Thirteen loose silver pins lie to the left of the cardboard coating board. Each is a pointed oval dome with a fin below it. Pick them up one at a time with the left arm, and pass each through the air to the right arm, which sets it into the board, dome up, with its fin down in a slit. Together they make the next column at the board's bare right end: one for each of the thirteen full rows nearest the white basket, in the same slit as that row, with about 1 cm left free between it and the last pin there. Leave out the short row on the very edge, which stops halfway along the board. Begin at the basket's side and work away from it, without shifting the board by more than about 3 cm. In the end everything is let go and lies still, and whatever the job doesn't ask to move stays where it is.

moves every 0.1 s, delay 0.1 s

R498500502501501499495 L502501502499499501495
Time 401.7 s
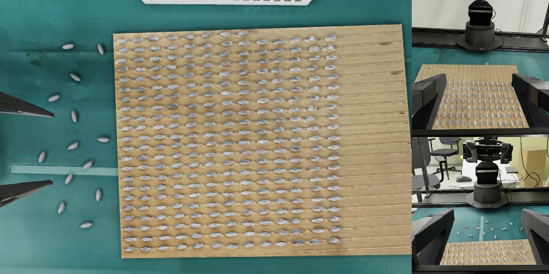C586 R545595252400493499498503600056 L460603253600501501501494400056

R496500503501501498495 L504501505499498502495
R492506506502502494494 L507507509498497506494
R488509509502503491494 L509510514497495509494
R484512512503504487494 L511514521496492512494
R482516514504505484494 L513516525495490514494
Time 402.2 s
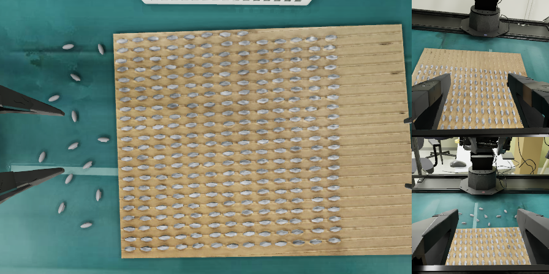C586 R542600253400503501501499600047 L461609255599511504505490401047

R483520516504505482494 L512518528494489515494
R484520517504505482494 L510519529493489516494
R486522518504504481494 L508519529492488515494
R487522519504504481494 L506519529492488515494
R489523519503504481494 L504519529492488515494
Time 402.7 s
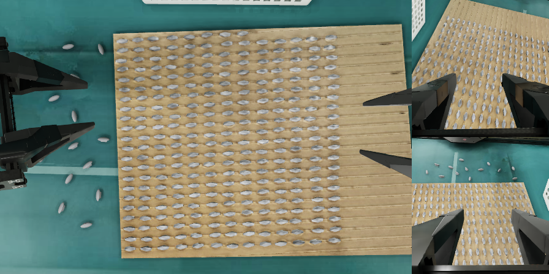C586 R536612260406533509506491599037 L465621266591538517524483405037

R491521519501504482494 L502519530492487515494
R493521519501503482494 L500517528491487513495
R495522519501503481494 L499516526491487512500
R497522519500503481494 L497516525489487511500
R499522519500502481494 L497516524489487511500
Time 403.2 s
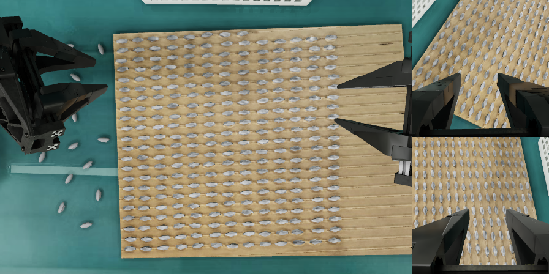C586 R534626268422562514506485599027 L463633277575562524547476415029

R501521519500502481494 L496515523488487510500
R502520519499502481494 L495515521488487510500
R504519518498502481494 L493514520488486510500
R505519518498502481494 L493513519488486509500
R507518517497501481500 L492513518488486509500
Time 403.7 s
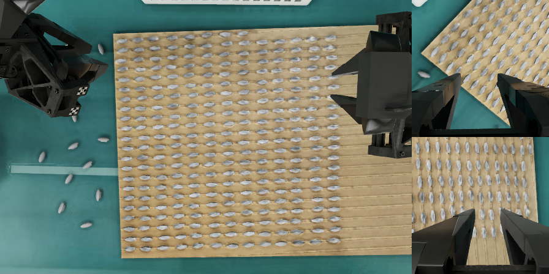C586 R536639276447584514502485599016 L460643285557579523567472432029

R508517516497500481500 L492512518488486509500
R510516516496501481500 L491512517487486509500
R511515515495501482500 L491512515487486508500
R513513514495500482500 L490512514487486508500
R513513513494500483500 L490511513487486508500
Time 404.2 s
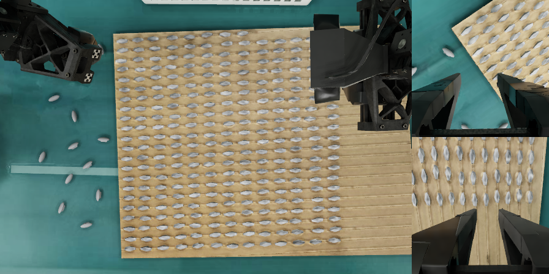C586 R543651282480598507498492600014 L453653290536592513586473456029

R511509511495500486500 L490510512486486508500
R509505510496501488500 L490509512486486508500
R505500507497501492500 L489508511486486508500
R502497506498500496500 L489507510487486507500
R499495504 L489507509486486507500
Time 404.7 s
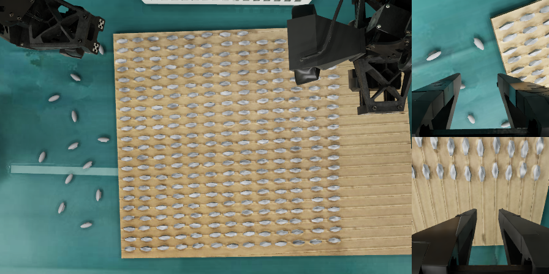C586 R548656285499600501497499600014 L448660293522598499595478479029

R497494503 L489507508486486507500
R496493502 L490505508486486507500
R496493501 L491504507487487506500
R496494501 L495500507491491503500
R496493501 L496499506492492503500
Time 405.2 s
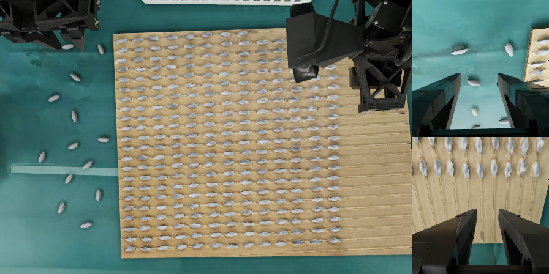C586 R548657285501600500496500600014 L443664294512597480599489502029

R496493501 L496499505492492503500
R496493501 L495499506492492503500
R496493501 L497498505495494501500
R496493501 L497497506495494501500
R496493501 L497498504493493502500
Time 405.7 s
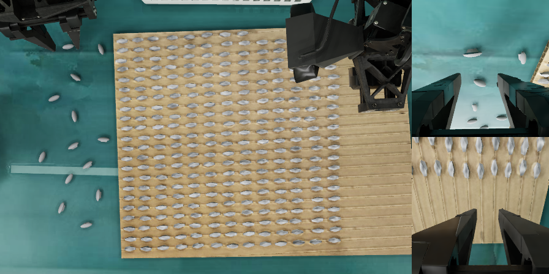C586 R548657285501600500496500600014 L440666294509595469599495513029

R496494501 L497498505494493502500
R496493501 L498497505496494501500
R496493501 L500495505499497500500
R496493501 L501494504
R497493501 L502494505
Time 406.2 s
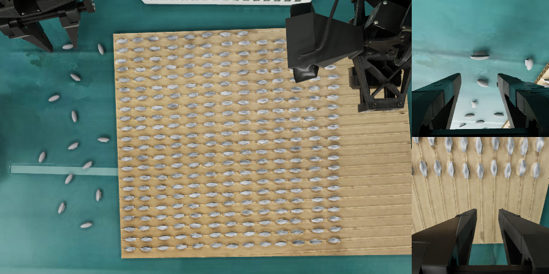C586 R548657285501600500496500600014 L439667294508592463598500520029

R497493501 L502494505
R497493501 L502494504
R496493501 L502494504
R496493501 L502494504
R497494500 L501495504
R498494500 L502494505
R498495501 L502494505
R497494501 L502494505
R498495500 L501495504
R498495500 L501495503
R498495500 L502494504
R498495500 L501495504
R499495500 L501495504
R498495501 L501495504
R497495500 L501495504
R497495500 L501495504
R498495500 L502494504
R498495500 L501494504
R498495500 L502494504
R497494500 L502494504
R498495500 L501495504
R499495500 L501495504
R498495501 L501494504
R498494500 L501495504
R499495500 L502494504
R498495501 L501494504
R499496500 L500497504502501499500
R498495500 L500500503502502499500
R498495501 L499503504502502500500
R498495500 L499504504
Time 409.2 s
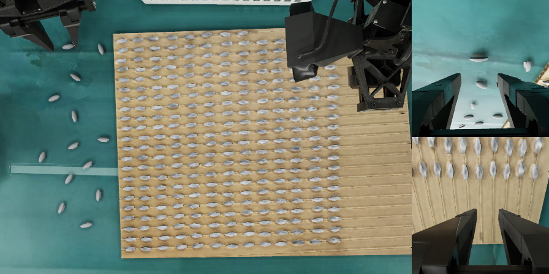C586 R548656286500600500496500600014 L439668295508593463598500519029

R498495500 L499503502502502501500
R498495500 L499503502
R498495501 L500504501500501500500
R498495500 L500503501
R498495501 L500502501
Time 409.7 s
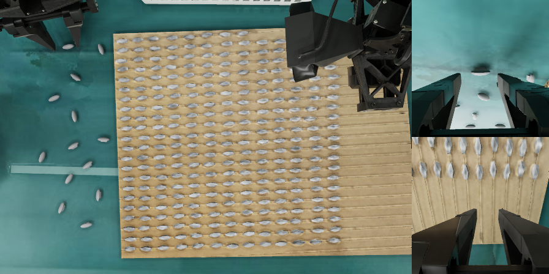C586 R548656286500600500496500600014 L438671296506593464598501519029

R498495500 L501501501
R498495500
R498495500 L501498500
R498495501 L500497500
R499495500 L500497500
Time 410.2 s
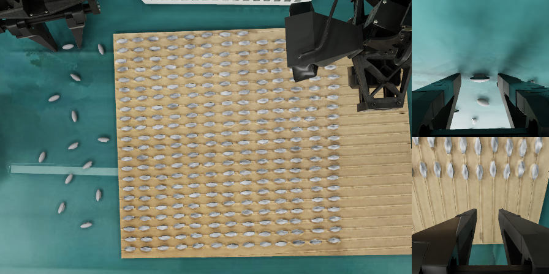C586 R548656286500600500496500600014 L439673296506593464598501519029

R498495500 L500496500
R498495500 L500496500
R499495500 L500496500
R498495500 L500496500
R499495500 L501496501
R498495501 L500497500
R498495500 L500497500
R498495500 L500496500
R498495500 L500497500
R498495500 L500497500
R498495500 L501496501
R499495500 L500497500
R498495500 L500497500
R498495500 L500497500
R498495500 L500497500
R498495500 L500497500
R498495500 L500496501
R498495500 L500497500
R498495500 L500497500
R498495500 L500497500
R498495500 L500497500
R499496500 L500497500
R498497500 L500497500
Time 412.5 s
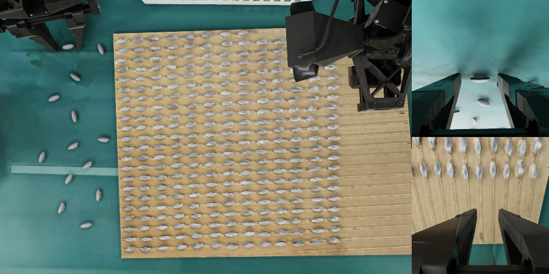C586 R547656286499600500497500600014 L439673296506593463598501518029

R499498501 L500497500
R499498501 L500497500
R499498500 L501497500
R499498501 L500498500
L500499500
L500499500500501500500
L500499499
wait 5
L500499500
L501500500
L500501500
L500502501
hold
L500502500
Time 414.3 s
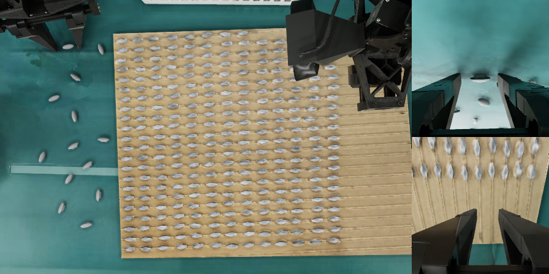C586 R547655286499600501497499600014 L439673296506593463598501517029

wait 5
L500501499
L500501498499502500500
L499501497
L499502497498501500500
L499502498
L499501498
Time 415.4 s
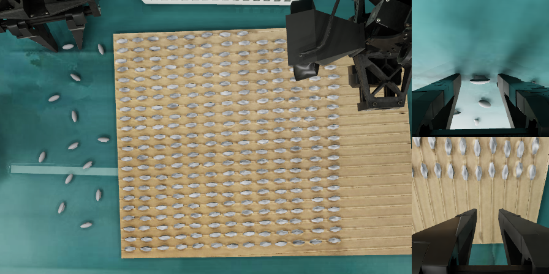C586 R547655286499600501497499600014 L439673295506593463599500516029

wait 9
L500497501501500500500
L501494502502501499500
L501496500500501499500
L500498498499501500500
L500498497
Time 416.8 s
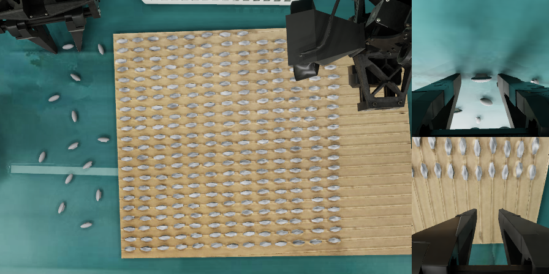C586 R547655286499600501497499600014 L438673295505592461599501515029

L500498499
L500501500499500500500
L501503500
L501503500
L501502501
hold
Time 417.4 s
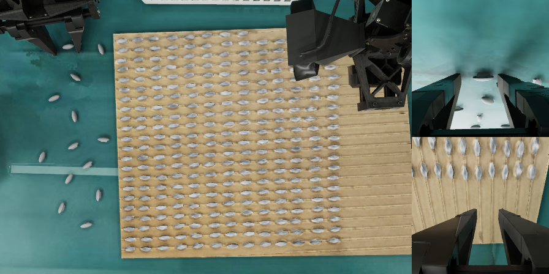C586 R547655286499600501497499600014 L438673294505591460599501515029

L501502501
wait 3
L501502501
hold
L501502501501500500495
L501502500501500500495
L500501501500500500494
L499501500500501501494
L499502500501501501494
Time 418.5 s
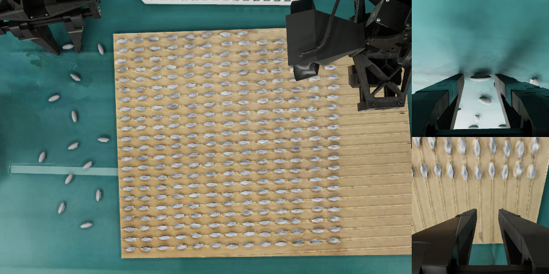C586 R547655286499600501497499600014 L439673294506591460599500516022

L499502501501500501494
L498502500500500501494
L498501500500501501494
L498501500500501501495
L498502500500500501495
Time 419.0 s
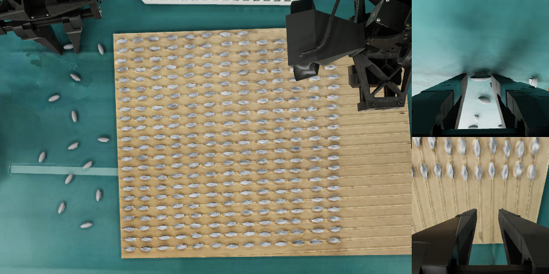C586 R547655286499600501497499600014 L439673294506591460599500515017

L498502501501500501507
L498501501
R498500494501499500500 L499495503
R497501489503498500500 L500489505502500500500
R490500477506496500500 L504481501
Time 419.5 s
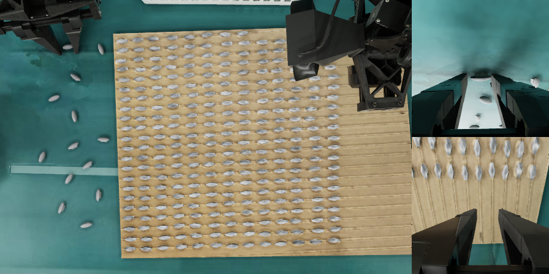C586 R547655285499600501497499600014 L438673294505591460599501514017

R486499467509494500500 L510474498503498498500
R489499472507494500500 L510478499503499498500
R487498473507494501500 L513483494502499498500
R484498473509495501500 L516486489501497498500
R479498466511493501500 L518486485501497498500
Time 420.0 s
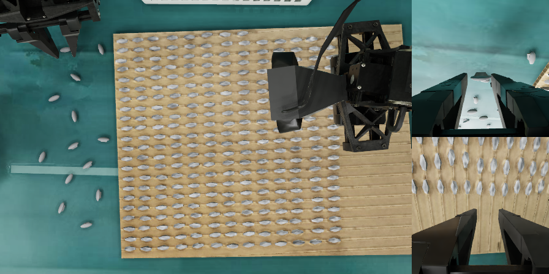C586 R541654273498599513491487599014 L441667290505591459599501517017

R481498472509494501500 L515489487
R480498474509494501500 L518491482501497499500
R477497474511494502500 L524491476500496499500
R473497468512492502500 L529491471500496498500
R481497476508493502500 L519493479
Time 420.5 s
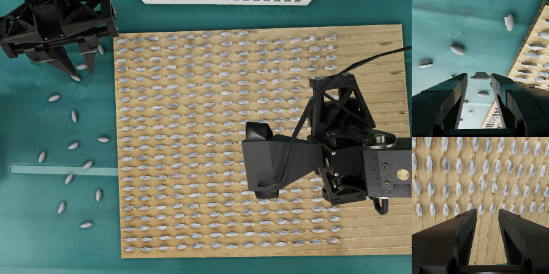C586 R533654262495596526484473595014 L449664282507591459598501520017

R481497481509494502500 L521493481500497498500
R477496483510495503500 L525493480500495498500
R472496477512493503500 L531492475500495499500
R479496482509494503500 L525492483501497498500
R478496486509494503500 L527492485501497497500
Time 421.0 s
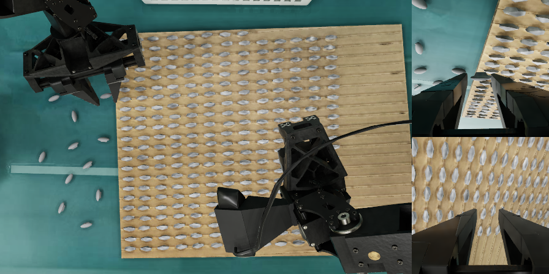C586 R523653251488591540476459588014 L459663270509590458597502524017

R473495488511494504500 L530491483500495497500
R470494486512493505500 L535490479500495497500
R468493487512492505500 L537490477500496498500
R466492490513492506500 L539490479500495497500
R469493493512494505500 L535490482500496497500
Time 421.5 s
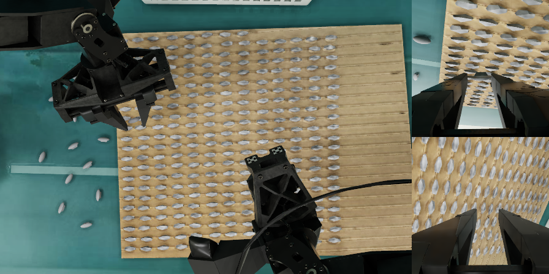C586 R513651248481584551471445578014 L470661262512590457595501530017

R472495495510495505500 L536489484499495497500
R473495497509495506500 L539488484499494497500
R478496498508495505500 L535489487500495497500
R482497501506496504500 L536489487500496497500
R485499503504498503500 L536488488499495497500
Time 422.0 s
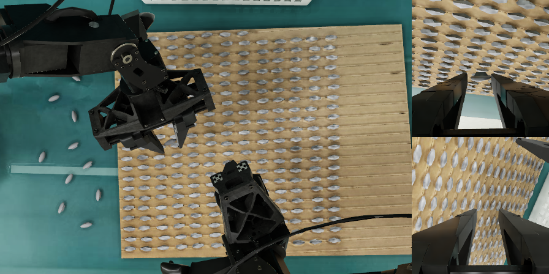C586 R503651247473575560468434568014 L483658254516589457593501536017

R487499504502499503500 L533488490499495497500
R492501504 L530488492500496497500
R496500505 L526489493500497497500
R498500506501500501500 L522490495500497497500
R499500506 L517490497500498497500
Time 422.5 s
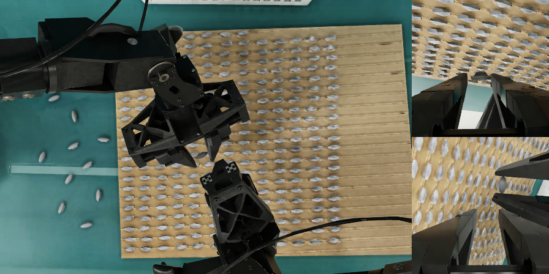C586 R500652248470573561468432566014 L494656250519588457591500541017

R500501504 L516490498500498497500
R500500505 L515491498500498498500
R500499503 L512490498
R499499501 L508492499
R498497499501500501500 L507491500
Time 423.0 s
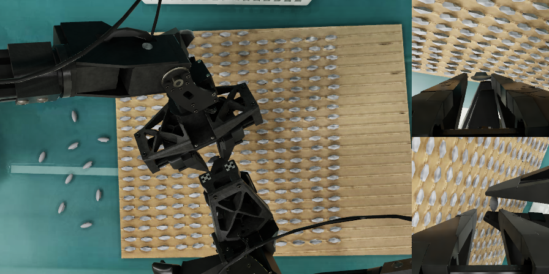C586 R499652248470573561468432566014 L498655249520588457591500542017

R498497498 L504493500
R498496499 L502496500
R498496499 L502495500
R498496499 L501495500
R498496499 L501495500
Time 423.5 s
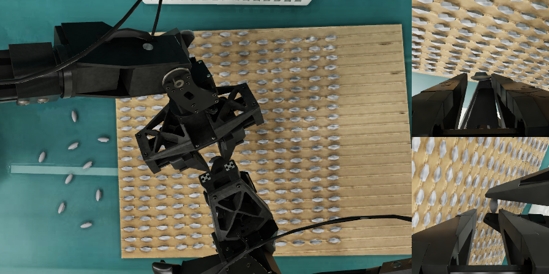C586 R499653248470573562468431565014 L498655249520588457591500542017

R498496499 L502494499
R497497499 L501495499
R498497499 L502494500
R497496499 L501495499
R498496499 L501495500
R498496499 L501494500
R498496499 L501494499
R498496499 L501495499
R497496498 L501495499
R498496499 L501494499
R498495499 L502494499
R498496499 L502494499
R498495499 L501494499
R498496499 L501495500
R498496499 L501494500
R498496499 L502494499
R498496499 L501494499
R498496499 L501495500
R498496499 L501495501
R499497499 L501495500
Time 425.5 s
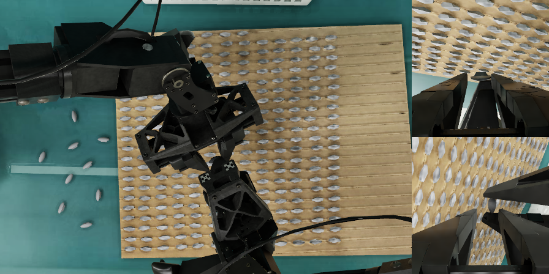C586 R499652248470572562468431565014 L498656249520588457591500542017

R499498499 L502495500
R499499499 L501495500
R499498498 L501496499
R499498499 L501496500
R500498499 L500497500
R500499500 L501496499
R500501502 L502496499499500498500
R500500502501499500500 L503495497
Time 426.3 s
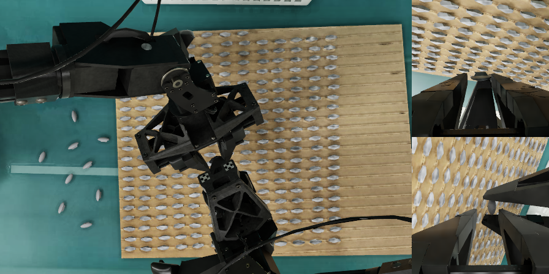C586 R499652248470572562469431565014 L498655249521588457590499543017

L503494496497500498500
R501501502 L503492495496500498500
R502501501 L504492493496500497500
R502502501 L503493496497500498500
R502501501 L503493496498500498500
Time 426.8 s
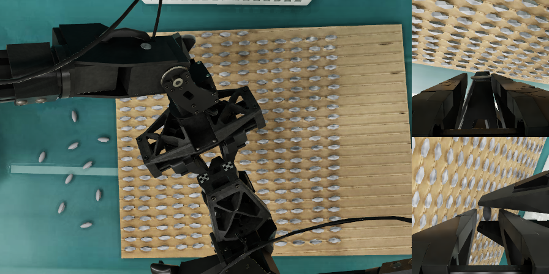C586 R499652248469572563469430564014 L499654247523585453591499542017

R502501502 L504493496498499498500
R502501502 L504494497
R502501502 L503495499
R502501502 L503494499
R502502502 L503495498
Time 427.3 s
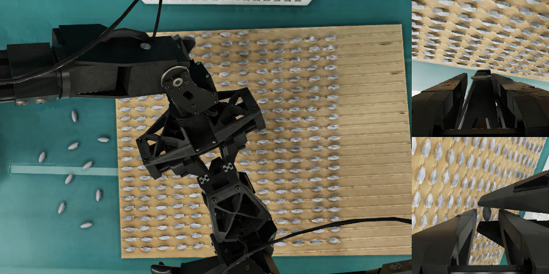C586 R499652248469571563468430564014 L499654246523585452590500543017

R502501502 L503495498
R502502503 L503494499
R502501502 L503494499
R502501501 L503494499
L503494499
L503495500
R502501502 L503495500
R502501502 L503495499
R501500502 L503495499
L502495500
L503494499
L502496500
R501501502 L502495500
L503495500
L502495499
L502496499
L502495500
L502495500
L502496500
L502495499
L502496500
L502496499
L501497498
L501496499
L502497500
L502496500
L501497500
L502496500
R500500500500500499500 L502496499499499500500
R500501500500500499495 L502496499
R500500499500500500495 L502497499
R500501499500500499495 L503496498
R500501498500500499495 L503496498
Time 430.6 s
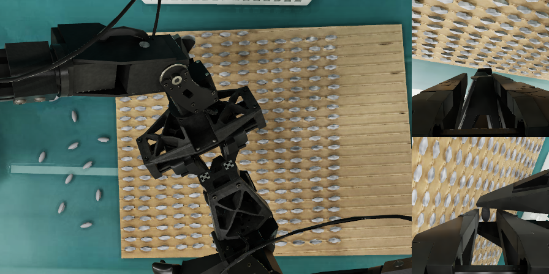C586 R499651249469571563468430564010 L499653246524584452590499543017

R500502498500500500495 L502497498
R500501498500501500495 L502496499
R500502498500500500495 L502497498
R500501499500501500495 L502496499
R499501498500501500507 L502497498
R499501498 L502496498
R500502498 L502496498
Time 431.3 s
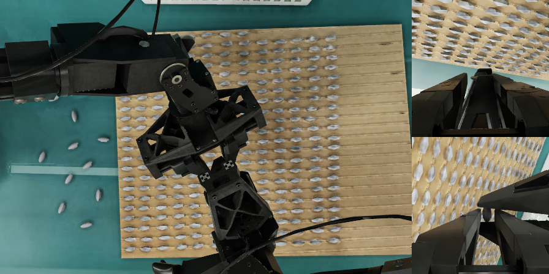C586 R499651249469572563467430564007 L500653246524584452590500544017

R499501498 L502497498
R500502498 L502496497
R499501498 L502496498
R500501498 L502497498
R500502498 L502497498
R500502498 L502497498
R500502498 L502497498
R500502498 L502497498499500499514
R499502498 L502497498500500499512
R499502497 L501499499500500500507
R499501495
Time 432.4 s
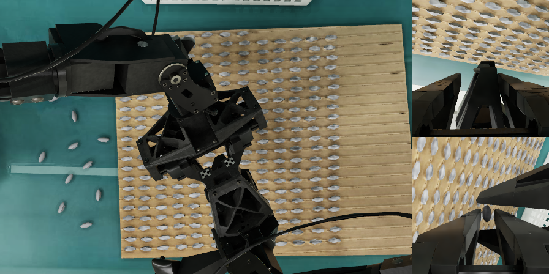C586 R499652250470572563468430564007 L500652245525583451590499544029

R498500493 L501501502
R499501494 L501501502
R498492488499498502500 L499499506
R498484483499497503500 L499498511502499500500
R505482481498497502500 L493498513502499501500
R513482479497498501500 L486498516
R521489487494500501500 L474505518502499503500
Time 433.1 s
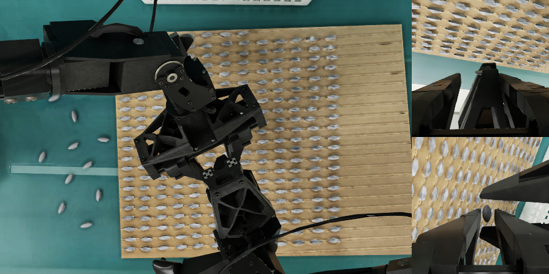C586 R500649249470572562469431565007 L499650247526584452590498544029

R527495497492502500500 L465510519503500504500
R529502504490503500500 L460514520503500504500
R528505510489503501500 L458515519503500503500
R527508512489503501500 L460517518503500503500
R526508513489503501500 L459517518503500504500
